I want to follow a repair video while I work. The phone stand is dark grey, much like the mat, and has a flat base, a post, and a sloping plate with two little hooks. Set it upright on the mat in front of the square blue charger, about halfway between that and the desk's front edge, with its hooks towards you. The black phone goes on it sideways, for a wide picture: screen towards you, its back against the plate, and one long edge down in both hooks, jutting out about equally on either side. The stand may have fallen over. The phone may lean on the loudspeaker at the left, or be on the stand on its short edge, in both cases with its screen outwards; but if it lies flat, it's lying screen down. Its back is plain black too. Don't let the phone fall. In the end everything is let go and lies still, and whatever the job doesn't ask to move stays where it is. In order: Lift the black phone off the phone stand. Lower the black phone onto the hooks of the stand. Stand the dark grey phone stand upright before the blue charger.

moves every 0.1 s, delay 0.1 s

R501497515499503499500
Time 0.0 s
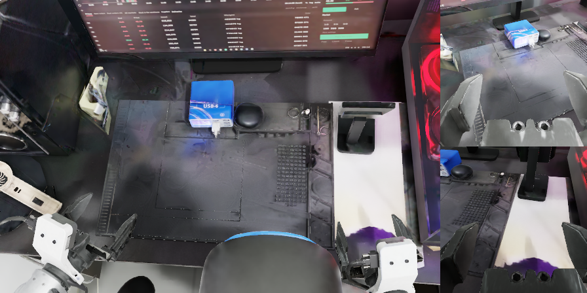C566 R534688295488528595599501512084e545661210 L434672300543527586590494457084e443679235

R503495529497505499500
R503495531496506499500
R504497530496506499500
R506497532499507498500
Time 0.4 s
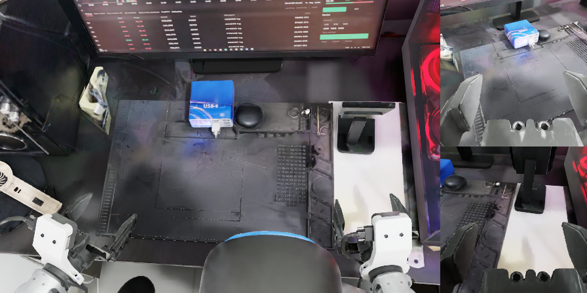C566 R534686305492529596600501508084e545669217 L434672300543527586590494457084e443679235

R506497530500507497500
R506498530502507497500
R507500530503507496500
R507498530505507497500
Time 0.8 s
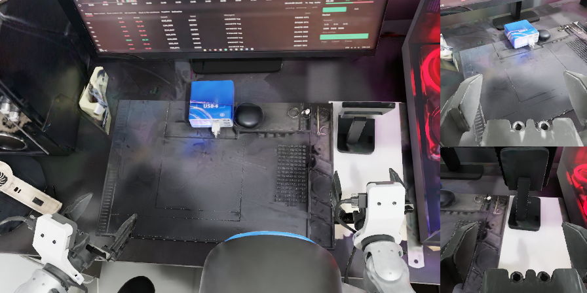C566 R535684316499526597600500501084e544677229 L434672300543527586590494457084e443679235

R506500519503505497500
R505498516504504498500
R505496516506504498500
R504495517507504498500
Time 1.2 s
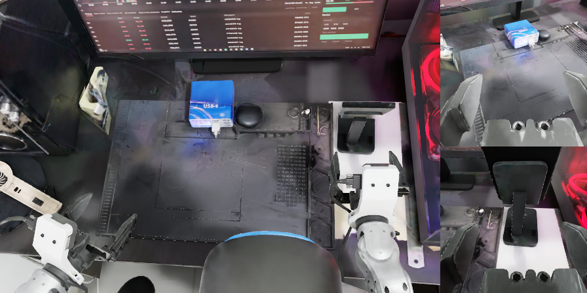C566 R536683324505521598600498496084e542680236 L434672300543527586590494457084e443679235

R505496514506504498500
R504496512505503498500
R503495510504502498500
R503495510504502498500
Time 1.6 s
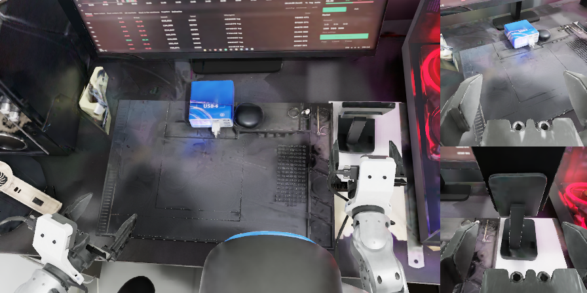C566 R536683328508516598600497492084e541682239 L434672300543527586590494457084e443679235

R503495510505502498500
R503495510505503499500
R503495507503502499500
R502496504
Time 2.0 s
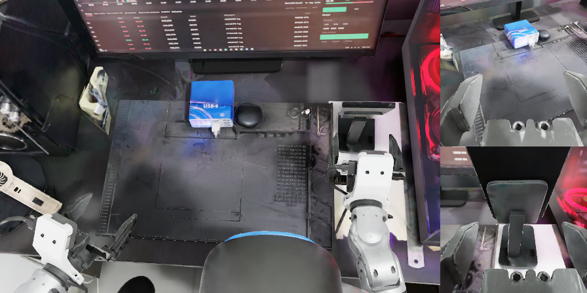C566 R537683331510512599599497490084e541682242 L434672300543527586590494457084e443679235

R502496502
R502496502
R502496502
R502496502
R501497501
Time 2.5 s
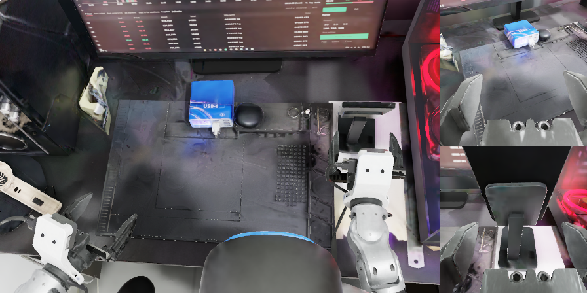C566 R537682331510512599599497490084e541682242 L434672300543527586590494457084e443679235

R501498501
hold
hold
hold
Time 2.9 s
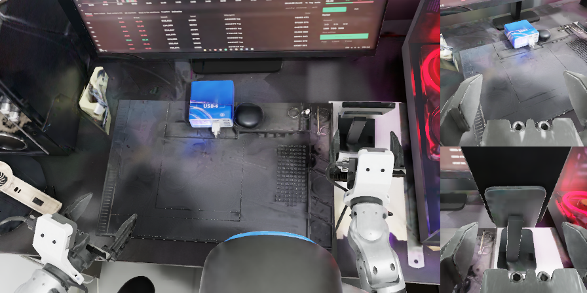C566 R537682332511511599599496490084e541682243 L434672300543527586590494457084e443679235

hold
R499494506501500499500
R498489512501499498500
R499488515
R500492513
R501495510
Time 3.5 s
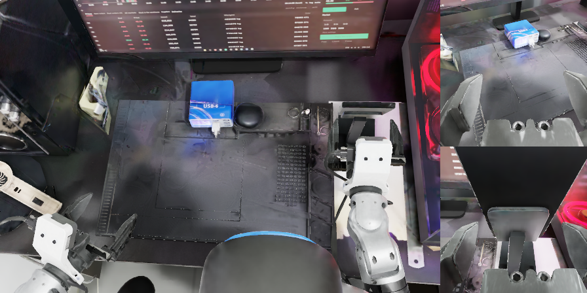C566 R537677336510509599599494490084e541682247 L434672300543527586590494457084e443679235

R500498509
R500500507
R499501507
R500501507
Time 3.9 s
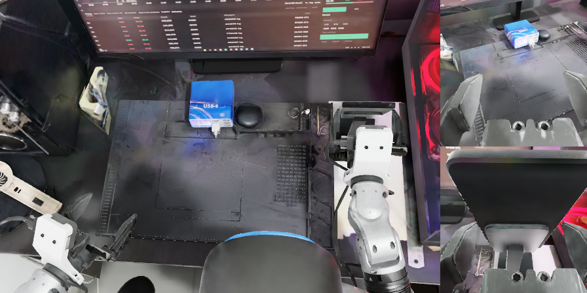C566 R537675339511508599599493490084e541682251 L434672300543527586590494457084e443679235

R499500506
R499502504
R499502502
R499503501
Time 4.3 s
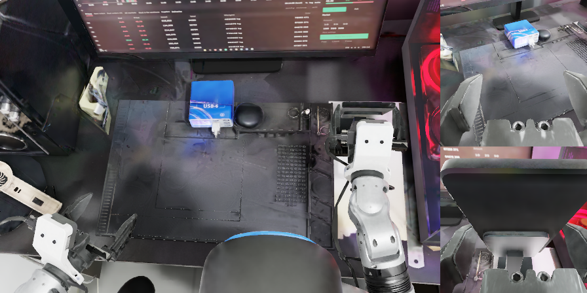C566 R537675340511509599599493489084e541682253 L434672300543527586590494457084e443679235

R499502501
R499502501
R499501500
R499501500
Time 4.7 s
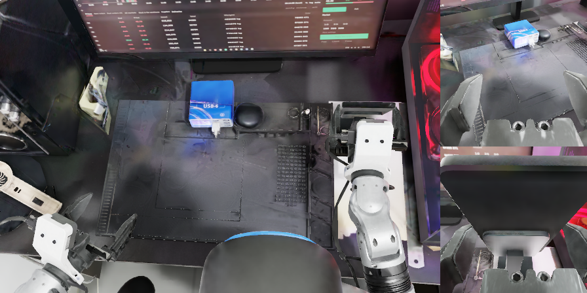C566 R537675341511509599599493489084e541682253 L434672300543527586590494457084e443679235

hold
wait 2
R498500500
R498500500
R498500500500500499466
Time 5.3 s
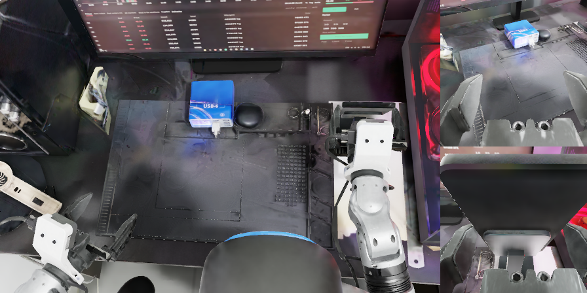C566 R537675341511510599599494490084e541682253 L434672300543527586590494457084e443679235

R498500500500500499466
R498500500500500499473
R499500500500500499473
R499500500500500499473
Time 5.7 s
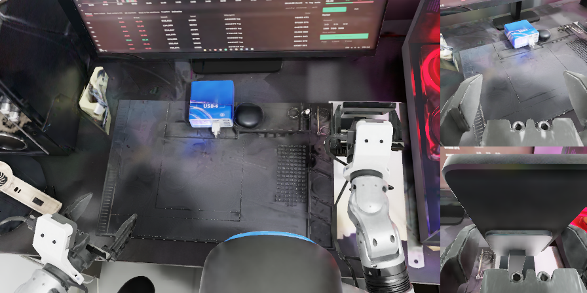C566 R537676341511510599599494490078e541682253 L434672300543527586590494457084e443679235

R499495499
R498489498
R497478496
R497468495
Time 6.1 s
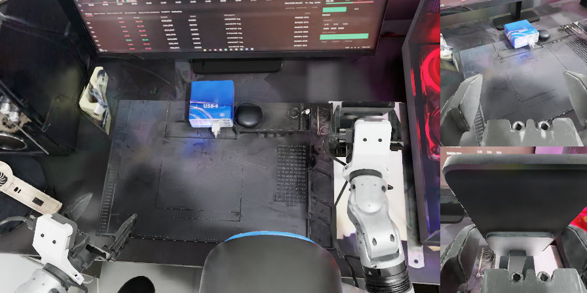C566 R536675340511512599599493490078e541682254 L434672300543527586590494457084e443679235

R495460493
R495458492
R498472494
R501487496
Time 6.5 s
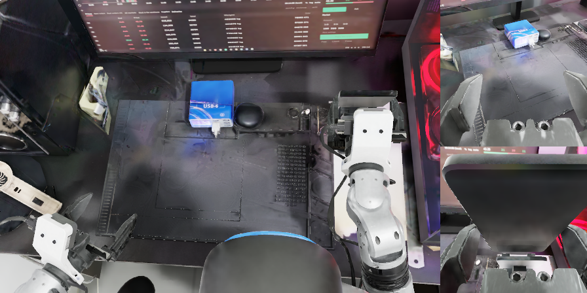C566 R534662339510510599599493491078e539681260 L434672300543527586590494457084e443679235

R503498498
R502497499
R501496500
R500496500
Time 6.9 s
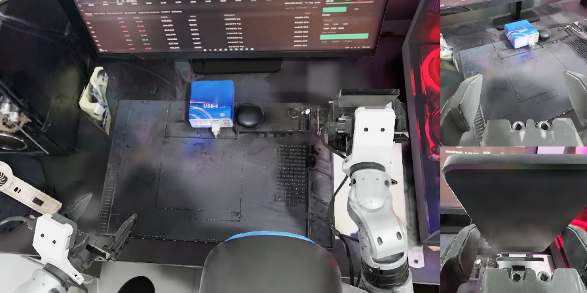C566 R534661338511511599599492490078e539681262 L434672300543527586590494457084e443679235

R501496500
R500496500
R500498500
hold
hold
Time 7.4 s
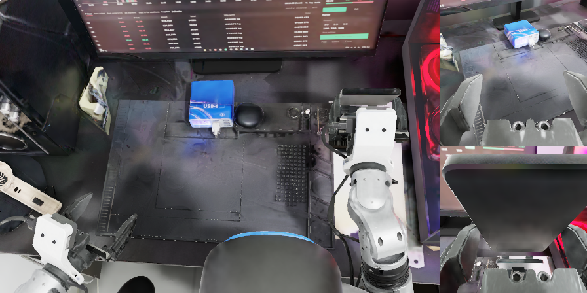C566 R534660338511510599599493490078e539681262 L434672300543527586590494457084e443679235

hold
R494497501502496500490
R488495502504493499490
R484494503505491499490
R482496504504490498490 Le496493489
R485498503503491499490 Le495491487
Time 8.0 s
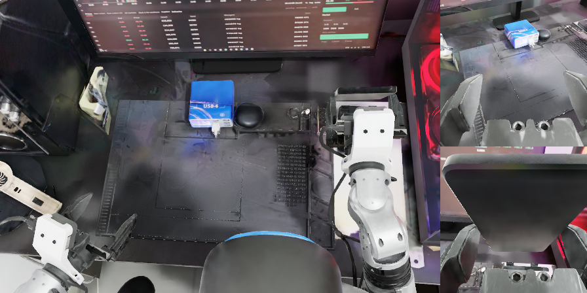C566 R532658339505504600600493496078e540681262 L433672300543528586590494457084e443679235

R485497502503491499490 L505498500502503500500
R483496502503491499490 L506496502505505501500
R482497502504490498490 L506497500504505502500
R481496502504490498490 L505498500504505502500e496493491
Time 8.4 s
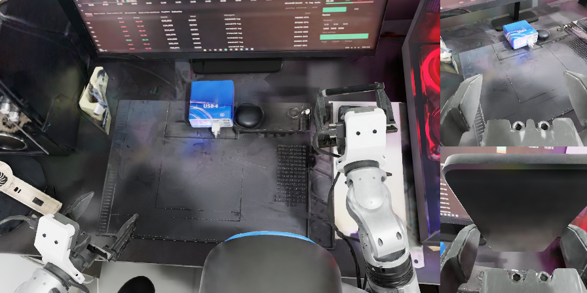C566 R526656339494500600600492506078e542681262 L434672300545526585589497454084e442677232

R486497501503492498490 L504499499503504502500e495491489
R485498500503492499490 L505498500504505502500
R484497500504491499490 L506497500504505502500
R482496499505489499490 L506497500504506502500
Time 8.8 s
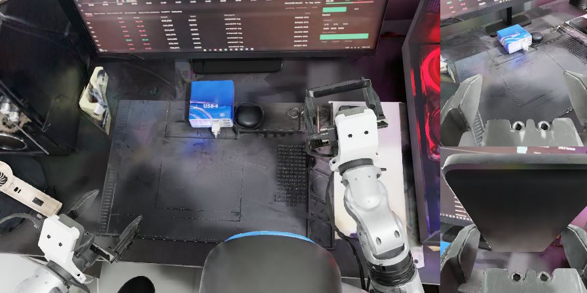C566 R521654340484495599598490515078e543680262 L437671300550524583586501449084e441676231

R483497499504489498490 L506497499504506502500
R487498499503492498490 L503498499503504502500e495492492
R487499499503492498490 L504498499503504502500e494490490
R485498498504491499490 L505497500504505502500
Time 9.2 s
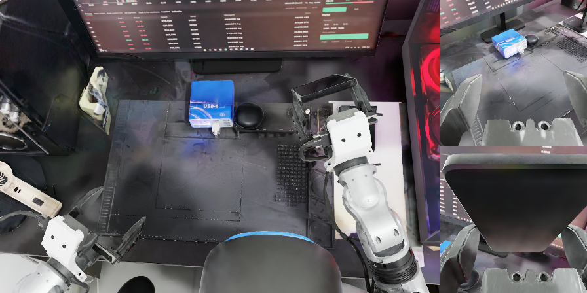C566 R516652339473490596596488526078e545680262 L439671300555522581582506443084e440676231

R483497498505490499490 L506496501506505502500
R482496497505490499490 L505497500505505502500
R488498498503493498490 L503498499503503501500e495493495
R488498497504492498490 L503499499502503502500e494492494
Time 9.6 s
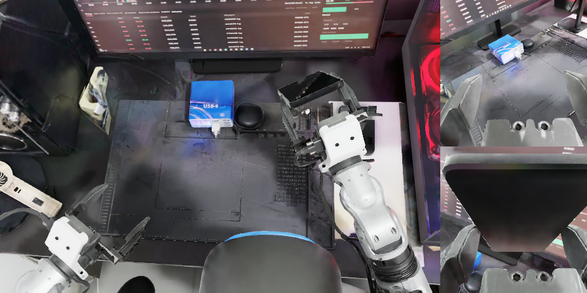C566 R510651338463485592592485535078e546680262 L441670300559520578578511438084e439675230

R487498496504491498490 L505497500504505502500
R483497495505489499490 L506496501505506502500
R483497495505489499490 L505497500505506502500
R483497494506489499490 L505498499504505502500e494493497
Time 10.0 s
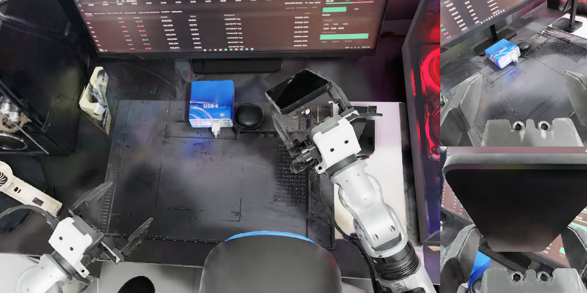C566 R505650337453481586588481544078e547679263 L443669300563518575573516434084e438673230

R484498494506489498490 L505498499504505502500e493491496
R484498493506489498490 L506496499505506502500
R485498493505490498490 L506495500506505501500
R485499492505490499490 L505496500505505502500
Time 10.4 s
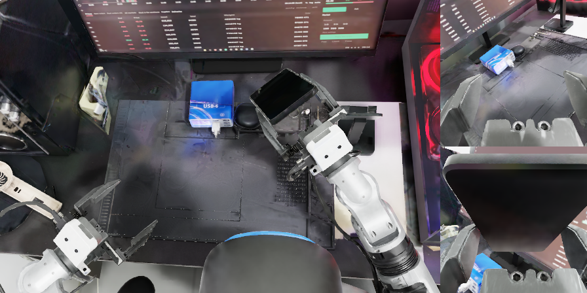C566 R500649334442476577581476554078e548679264 L445669300569517570567522429084e436672230

R485499492505489499490 L505497500505505502500e493493499
R485500492505489498490 L505497500504506503500e491491499
R487500492505490498490 L505496500505505502500
R488501491505490499490 L505495500505505501500
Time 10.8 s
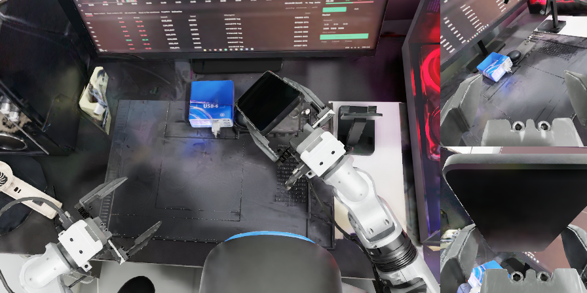C566 R494648331432472567573471562078e548678265 L448668300574517566560529425084e434671231

R488501490505489499490 L506496500505505501500
R487500489506488499490 L506497499505506501500e492492501
R489500490505490499490 L505497499504505502500e491490499
R489501490505490499490 L505496500505505501500
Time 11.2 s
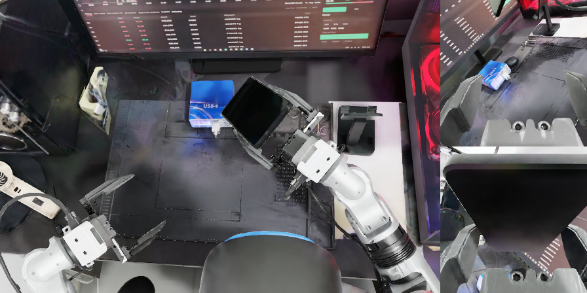C566 R490648327423469556564466569078e548678266 L450667300578516560553535423084e433671233

R490502489505489498490 L505495501506505500500
R489503489505488498490 L505495500505506501500
R491503490504490499490 L504496500504505502500e492491501
R492503490504491499490 L504497500504505502500e491489500
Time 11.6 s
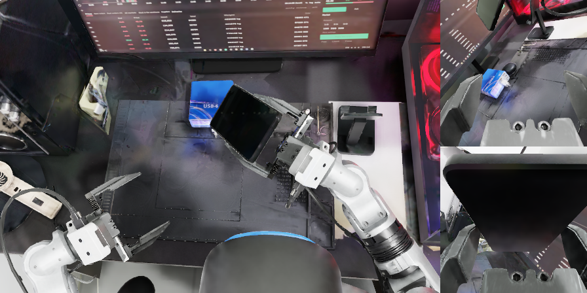C566 R485648323416467543553459574078e548677267 L453666300582515555545541421084e431670234

R492503489505490499490 L505495500505505501500
R491503487506489499490 L505495500506505500500
R493503490504490500490 L504495501505504500500
R494503489504490500490 L504495500504505501500e493492503
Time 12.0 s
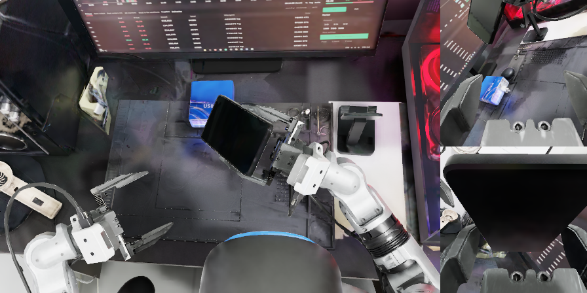C566 R482650318410467529543453577078e548677269 L455666300586515549538547420084e429668235

R494504488504489500490 L505496500504505502500e491489503
R493505487505489500490 L506495500505506501500
R495504489504491500490 L505495501505504499500
R496504489504491500490 L504494501505504500500
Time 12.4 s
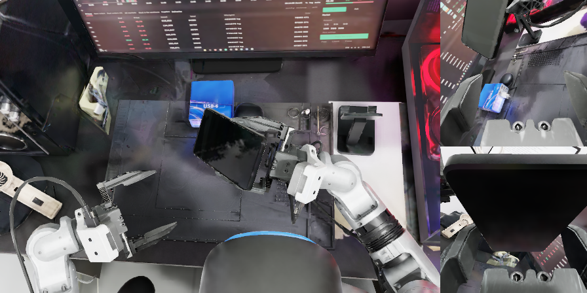C566 R479651313407466515532447579078e547676271 L457665300589516543529553420084e427666238

R496505489504490500490 L504495500505505501500e493491505
R496505489505489500490 L505495501505505501500e492489506
R497505490504490500490 L504495501504505500500
R498505491503492500490 L504495501504503499500
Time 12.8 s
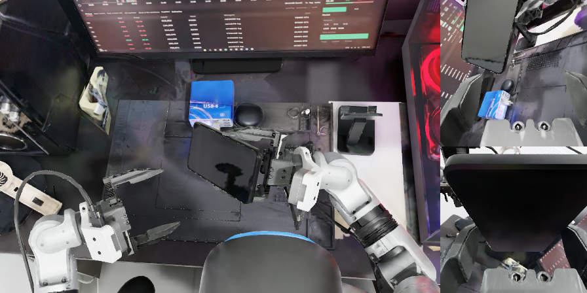C566 R478653308406467500521441578078e545675273 L460664300591518537520558421084e425664240

R499505492502493500490 L503494501504503500500
R499504493502493500490 L503495501503503500500
R500504494502494500490 L503496501503503500500e494490504
R500503495502494500490 L502497501503502500500e493488503
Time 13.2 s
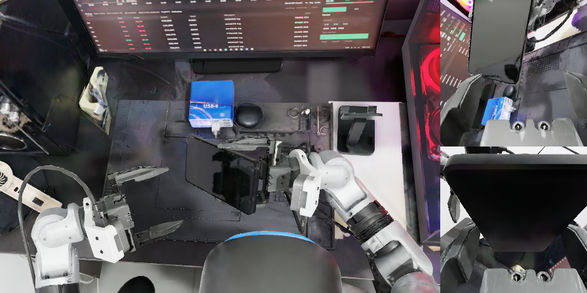C566 R477655305406469489512437577078e544675274 L462664300593518532515561422084e424664242

R500503496501495501490 L501495501503502499500
R500501498500496501490 L501494502502501498500
R500502498500497501490 L501494502502501498500
R501501499501497500490 L500495501
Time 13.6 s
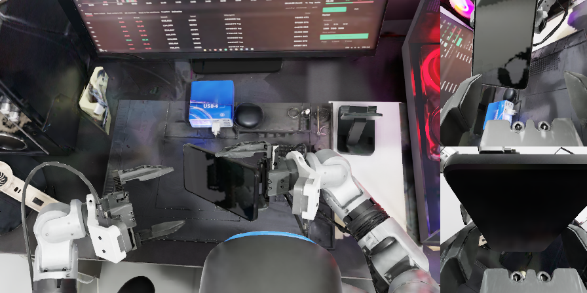C566 R476657302406470482507435576078e543674275 L463664300594519529510564424084e423661243

R501502499501497500490 L500495501502501498500
R501502499500497501490 L500495502502501499500e495491502
R500502498500497501490 L501495502e495489503
R500501498500497501490 L501495502502500498500
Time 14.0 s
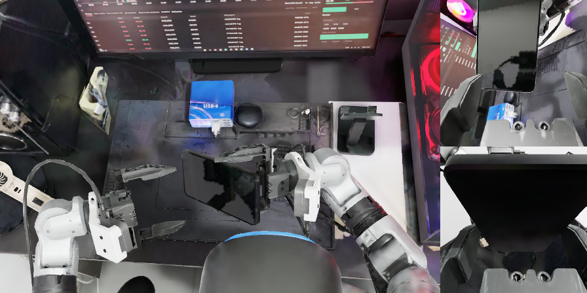C566 R476658300407471477503433574078e542674276 L463663300594520526507565424084e422661245

R501501499500497500490 L501495502502500497500
R501502499500497500490 L500494502503501498500
R500502499500497501490 L500495502
R500502498500497501490 L500495502502501499500
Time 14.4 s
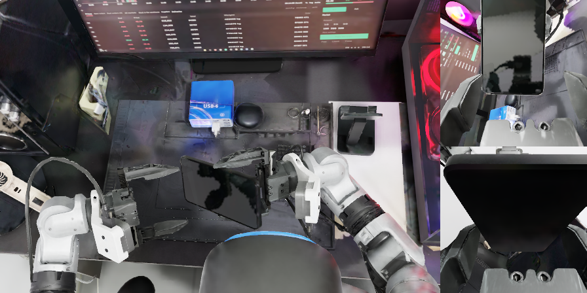C566 R476659299408472472499431572078e542674277 L464663300595520524505567426084e421659246

R500501499 L500495502e496491503
L500495502e496491502
R501499503 L499495502
R501499503 L498494503501498497500
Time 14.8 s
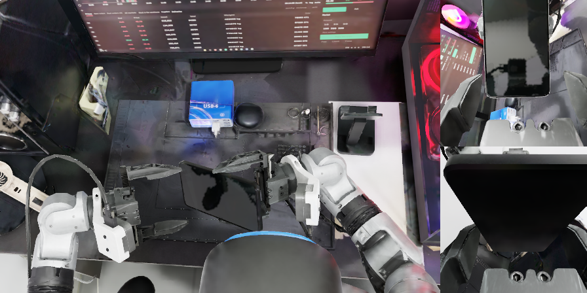C566 R476660297409473469497430571078e541674277 L465663299595522522502568426084e421658247

R501499503 L498495502501498497500
R500499503 L498495503500498497500
R500499503 L498496502
R500499502 L499497502
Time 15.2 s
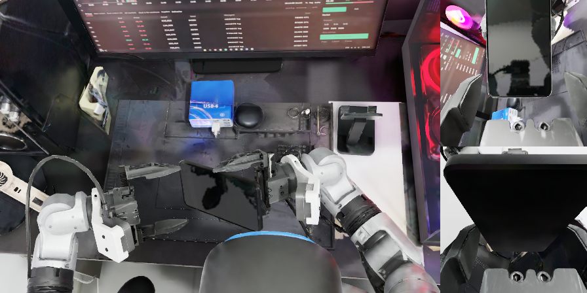C566 R476660298409472469497431572078e541674277 L465662300595520523504568427084e421658246

hold
hold
hold
hold
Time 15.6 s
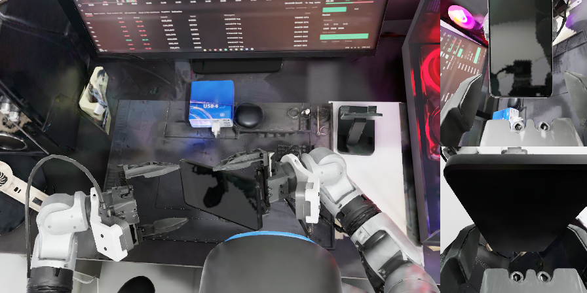C566 R476659298409471470498431572078e541674277 L465662300595519524505568427084e421657247

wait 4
L501502502
L503503504501501501500
L504505505
L504508504
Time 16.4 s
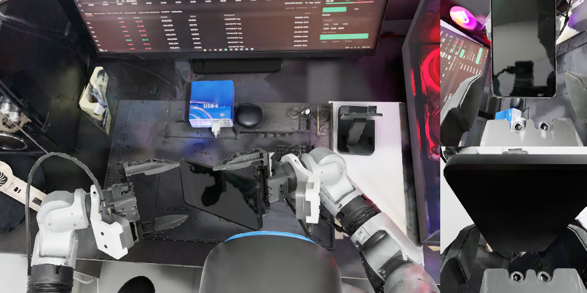C566 R476659298409471470498431572078e541674277 L465661301595518524504569428084e421658248

L504508504500501501500
L504507504
L503506503
L503506501
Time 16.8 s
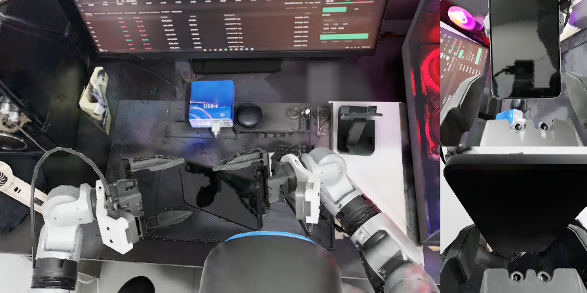C566 R476659298409471470498431572078e541674277 L466663303596519523503570428084e421659250

L504506502
L504506502
L505507502
L503506501
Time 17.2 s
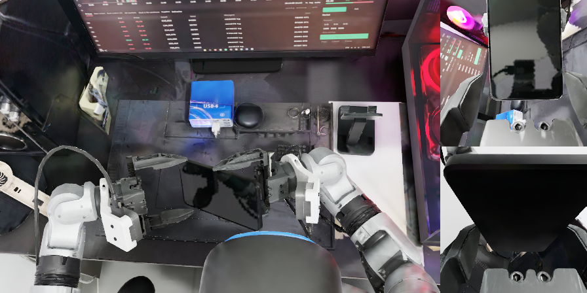C566 R476659298409471470498431572078e541674277 L467664304596519523503570428084e421660251

L504505502e500499503
L504505502
L504506502
L504506502
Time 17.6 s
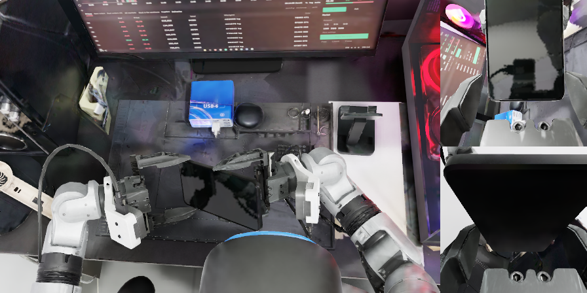C566 R476659298409471470498431572078e541674277 L468665305595519523503569428084e421660252

L504505501
L503504500
L502503499
L501502499
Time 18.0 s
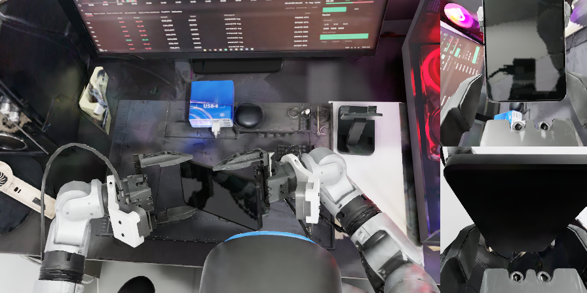C566 R476659298409471470498431572078e541674277 L469666305595519523503569428084e422660252

L502502499
L501502499
L501502499
hold
hold
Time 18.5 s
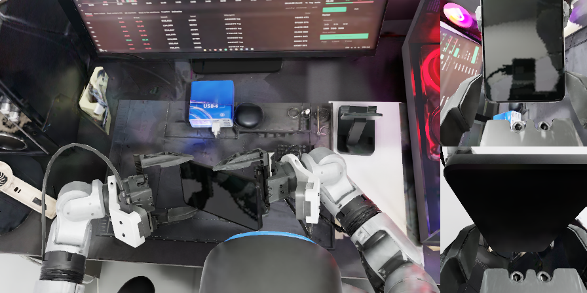C566 R476659298409471470498431572078e541674277 L469666305595519523503569428084e422661252

L501500500500501500466
L501500500500501500466
L500500500500500500474
L500500499500500500474
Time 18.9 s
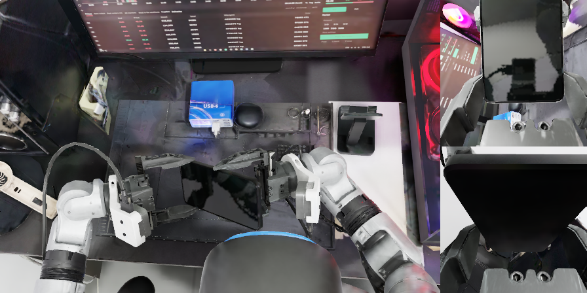C566 R476659298409471470498431572078e541674277 L469666305596520522503569428077e422661253

L500500500500500500474
hold
hold
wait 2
R500500500501499500514
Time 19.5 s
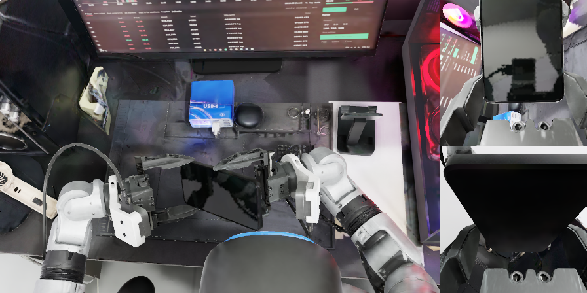C566 R476659298409471470498431572078e541674277 L469666305596520522503569428077e422661253

R500501500501499500506
R500501500500499500506
hold
L500498501
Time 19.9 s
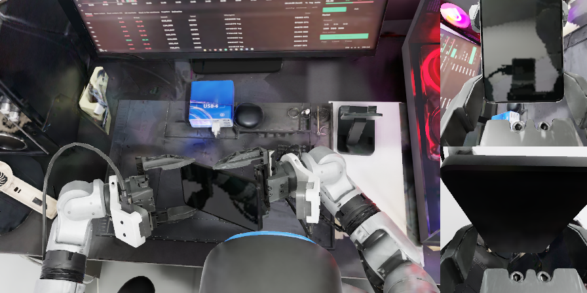C566 R476659298409471469498430572083e540673278 L469667305596520521502569427077e422661253

hold
R506503502
R511504504
R515504505
